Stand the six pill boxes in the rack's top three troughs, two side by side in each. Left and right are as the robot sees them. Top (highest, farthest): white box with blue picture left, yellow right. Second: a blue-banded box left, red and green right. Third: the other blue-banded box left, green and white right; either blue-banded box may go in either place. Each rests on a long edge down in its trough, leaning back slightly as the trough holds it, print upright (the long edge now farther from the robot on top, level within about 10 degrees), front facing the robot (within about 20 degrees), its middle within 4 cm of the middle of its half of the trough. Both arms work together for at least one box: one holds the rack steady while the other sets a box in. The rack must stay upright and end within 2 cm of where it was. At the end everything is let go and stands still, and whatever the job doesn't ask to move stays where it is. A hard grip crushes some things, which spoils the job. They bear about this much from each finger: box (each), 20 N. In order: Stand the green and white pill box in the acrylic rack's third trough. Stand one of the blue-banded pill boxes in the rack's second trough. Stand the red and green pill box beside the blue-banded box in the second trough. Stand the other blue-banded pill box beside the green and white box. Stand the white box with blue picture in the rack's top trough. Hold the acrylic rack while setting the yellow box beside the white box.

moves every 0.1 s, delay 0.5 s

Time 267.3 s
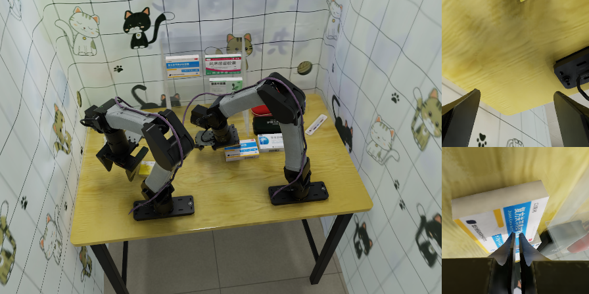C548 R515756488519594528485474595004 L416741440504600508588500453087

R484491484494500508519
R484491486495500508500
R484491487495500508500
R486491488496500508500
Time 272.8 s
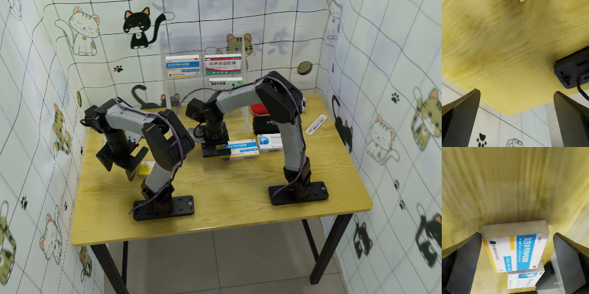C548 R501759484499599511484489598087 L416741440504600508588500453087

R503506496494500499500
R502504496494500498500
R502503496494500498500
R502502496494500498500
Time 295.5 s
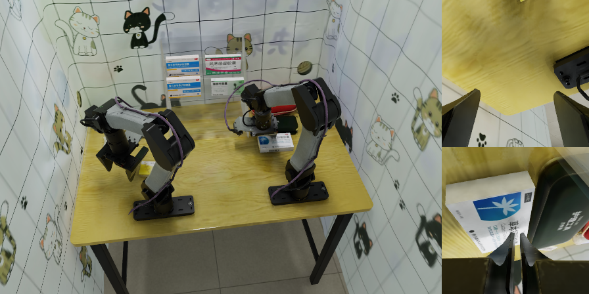C548 R549755500512596526491475596006 L416741440504600508588500453087

R500501501
R500502501
R500505501
R500509501
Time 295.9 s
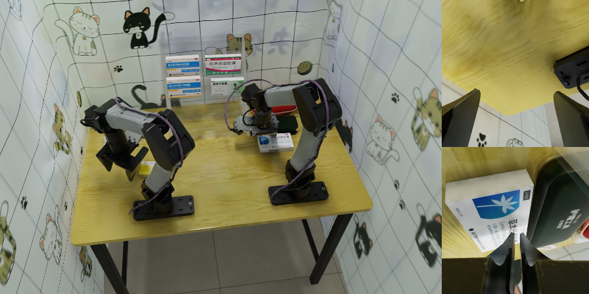C548 R549754500512596526491474596006 L416741440504600508588500453087

R499511501
R498512503
R497511505
R497510506
R497509505
R497508504
R498508502
R498508500
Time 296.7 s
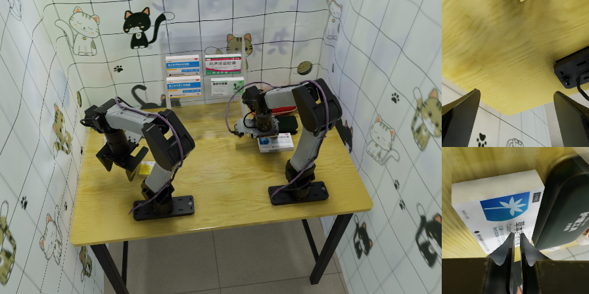C548 R550756498512596526491476597006 L416741440504600508588500453087

R499507497
R498506496
R498505494
R498503493
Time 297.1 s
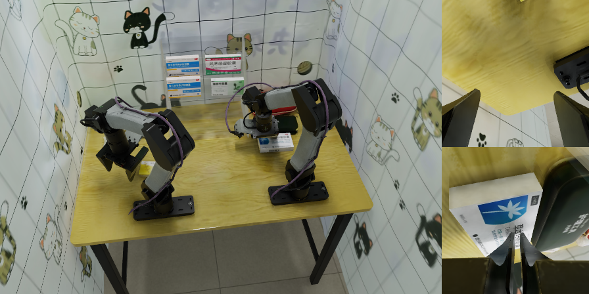C548 R549757499512596526491474596006 L416741440504600508588500453087

R499503491
R498503490
R498503489
R499503488
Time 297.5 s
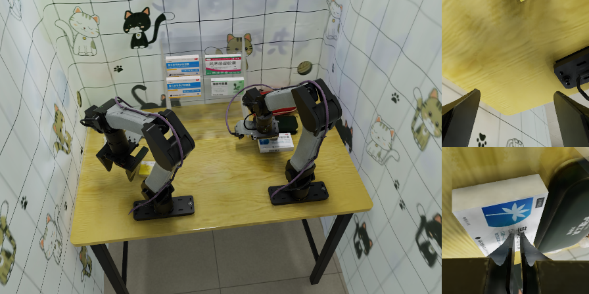C548 R550758498512596526491475596006 L416741440504600508588500453087

R499503488
R500503487
R500503487
R501503486
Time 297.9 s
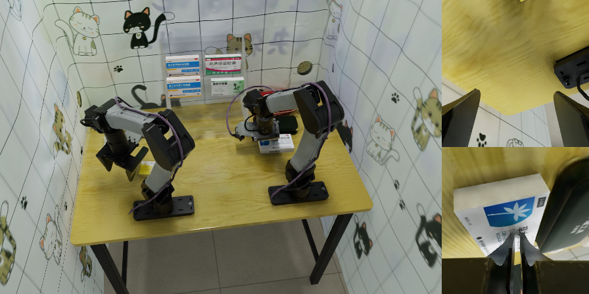C548 R550758496511596527491474596006 L416741440504600508588500453087

R501503486
R501503485
R502503486
R502503487498501499500
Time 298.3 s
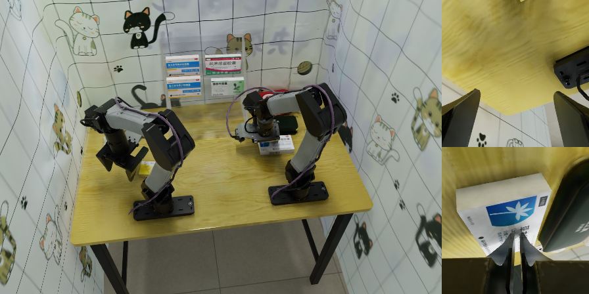C548 R550758494510595528491473596006 L416741440504600508588500453087

R502503489498501498500
R502503491498501498500
R501502492498501498500
R501501493
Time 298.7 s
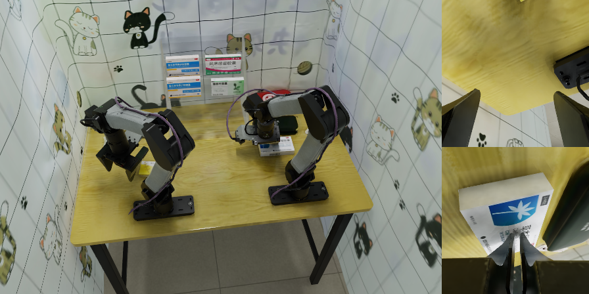C548 R550758492510595528491472596006 L416741440504600508588500453087

R501492493
R501483494
R499475495498501500500
R495469499498501502500
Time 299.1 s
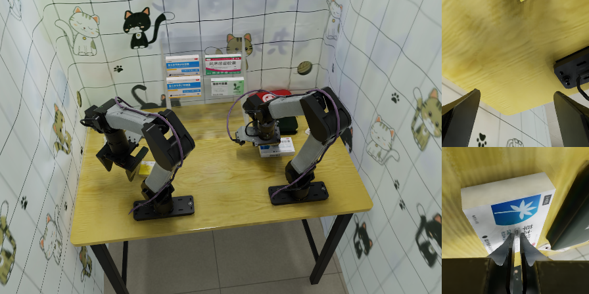C548 R550758490510595528491473596006 L416741440504600508588500453087

R490475501496500506540
R487484498493500508540
R485492496490499509540
R482495496490498510540
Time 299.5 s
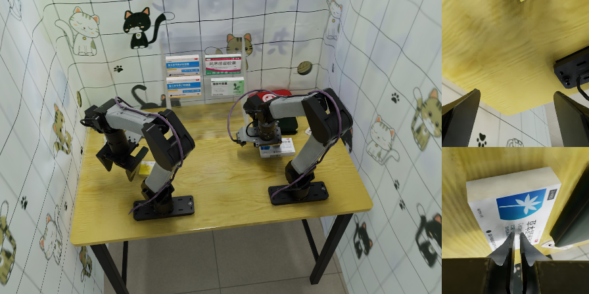C548 R551756488511596526491475596006 L416741440504600508588500453087

R479497497490497511536
R478499497489497511517
R478500497488497511500
R478499499489497511500
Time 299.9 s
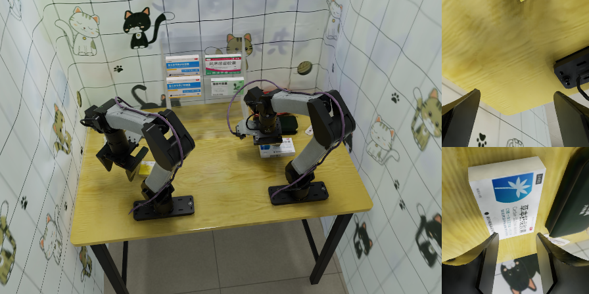C548 R549749488506597522493479597052 L416741440504600508588500453087

R482499499492498509500
R483499499492498508500
R484500499492498508500
R484500501492498508500
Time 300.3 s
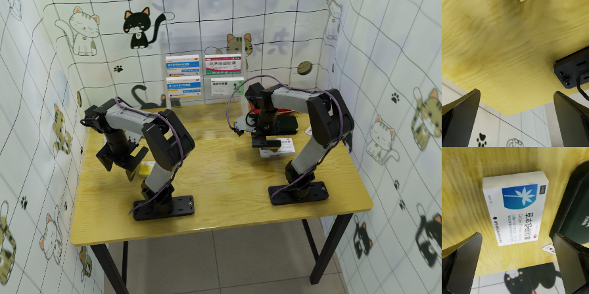C548 R545749487497599514493485599087 L416741440504600508588500453087

R485502501493498508500
R486504501494497508500
R487503502495498506500
R489503503496498505500
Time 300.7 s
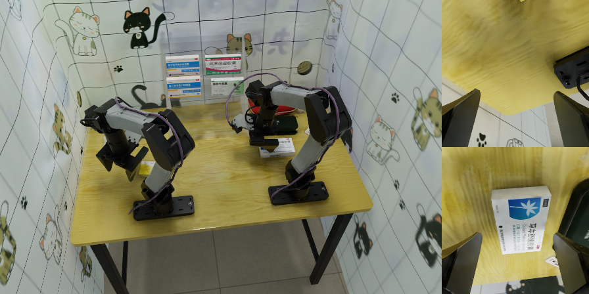C548 R541749485488599506493493600087 L416741440504600508588500453087

R490503503497498504500
R491501505498499503500
R492501505
R493501505
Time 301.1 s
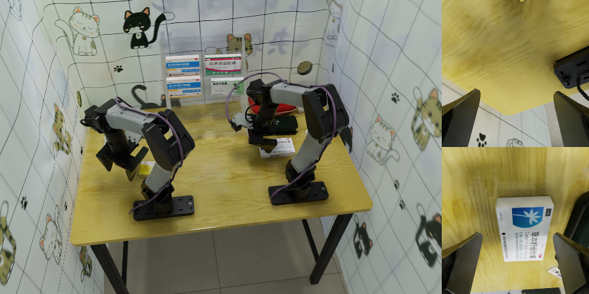C548 R540750485483599501492498600087 L416741440504600508588500453087

R493500506
R493500505
R493499506
R494498505
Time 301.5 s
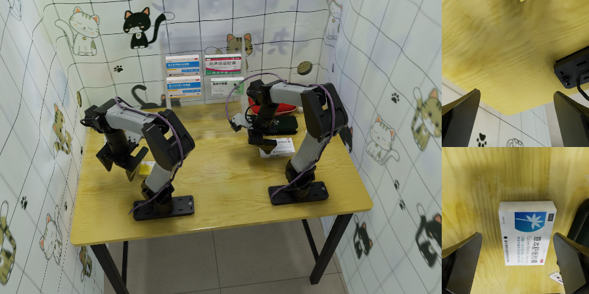C548 R539751484482598498491500600087 L416741440504600508588500453087

R496499504
R498500502
hold
hold
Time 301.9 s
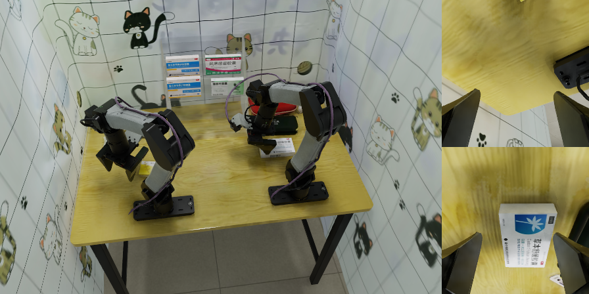C548 R538751484481598497491502600087 L416741440504600508588500453087

hold
hold
hold
hold
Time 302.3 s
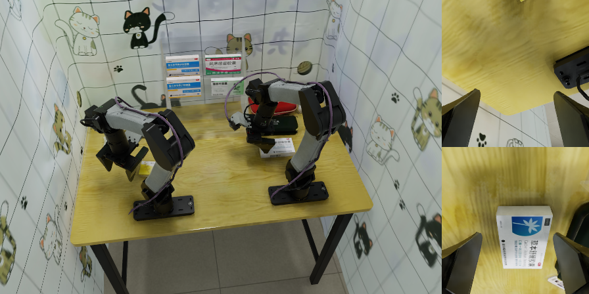C548 R537751485480598497491501600087 L416741440504600508588500453087

R500503502 L502500502500504500494
R500505504 L505501503500507501494
R500511505 L513503507500514501493
R501514507 L521504511500521501500
R501514505 L528507514500526500500
R502514501 L531507515500527500500
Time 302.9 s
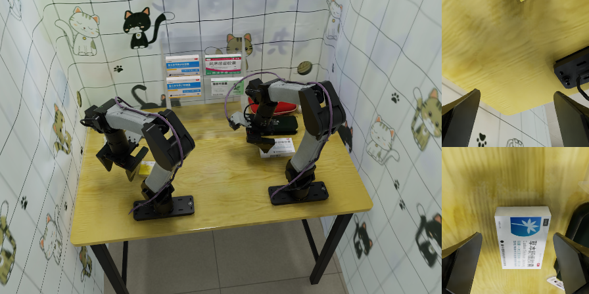C548 R537751486480598497491501600087 L416741440504600508588500453086

R503511497 L533508515499527499500
R505509494 L534509516499526500500
R505508493 L532509515499523500500
R506508492 L530509514500521500500
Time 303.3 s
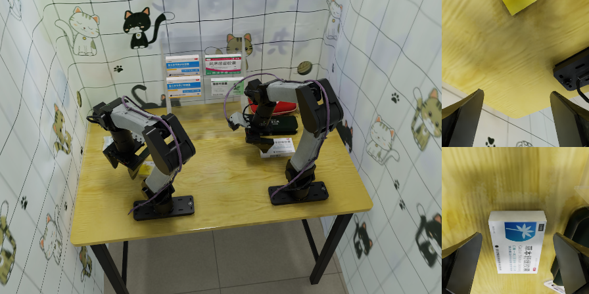C548 R536754488480598498491500600087 L421741445504600509578502437079

R506508491 L525507514501517501500
R506508491497500498500 L522507515502515501500
R505509493 L520507515502513501500
R503508496 L518508514501512501500
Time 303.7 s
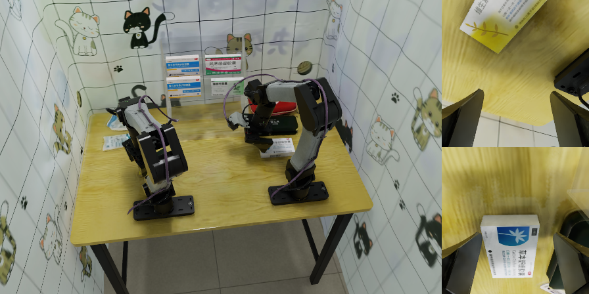C548 R536755489479598499490499600087 L431743450507600506556501417079

R502513498 L516509512500511500500
R501516499 L514510511500510500500
R500516500 L513511511501509501500
R500512502 L514511511501510501500
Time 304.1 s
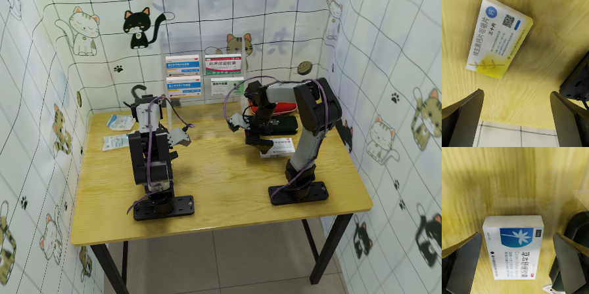C548 R537756488480598498490500600087 L441745455508600505533502406079

R499506503 L511511510501508501500
R499503503 L508511509501507501500
R500502502501500501494 L506511507501506501500
R500502500501500500494 L506511507501507501500
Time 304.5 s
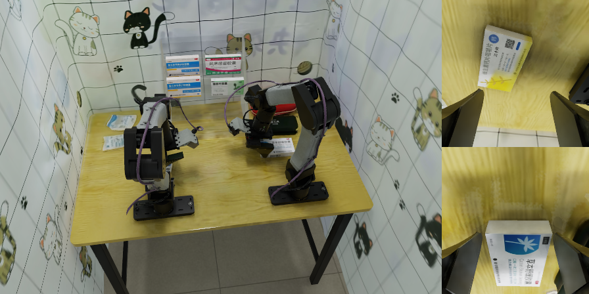C548 R537760487480598496490502600087 L446746458509600503522501402079

R501502499500500500489 L506511507500507501500
R500502499500500500489 L506512508500508501500
R500501499500500500489 L506512507501508501500
R500501499500500500489 L505511506501508501500
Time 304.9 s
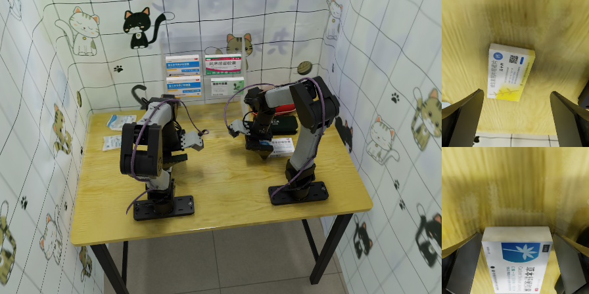C548 R537762488480598497490501600086 L450748460509600503512502401079

R500501499500500500494 L504510506501508501500
R500501499500500500494 L503510506501507501500
R501496499500500500494 L502510505501506501500
R501492498500500500504 L502509503500505501500
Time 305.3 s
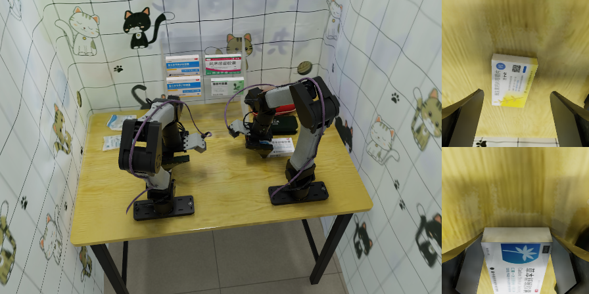C548 R537762488480598497490501600074 L452751461509600502507501400079

R501480497 L501507503500504501500
R501467496 L500506503500503501500
R500455495502501501500 L500506502500503501500
R497446496504501502500 L500505502
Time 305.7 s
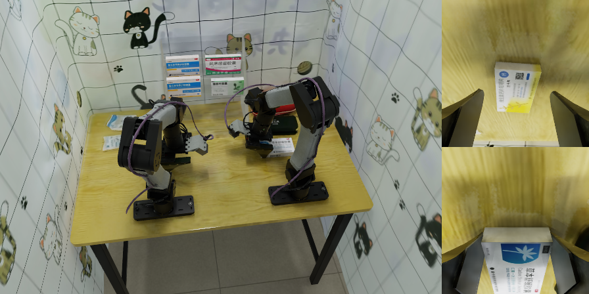C548 R537762488480598497490501600074 L454753462509600502501502400079

R491445502508504505500 L500505501
R488446505511507506500 L500504501
R489460504509506505500 L500502501
R487461510510507505500
